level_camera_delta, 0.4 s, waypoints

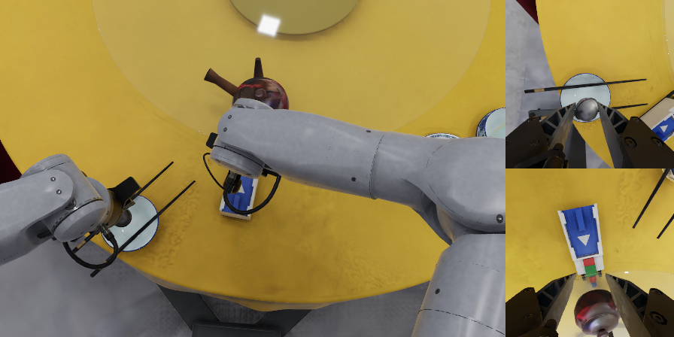R -15 839 294, -4 97 22, -92 -13 38, 44. L -247 834 183, -1 99 12, 76 -7 64, 34. Camera 940, 0 95 31, 100 0 0

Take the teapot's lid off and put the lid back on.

R500473503501500500499 L500500500500500500488
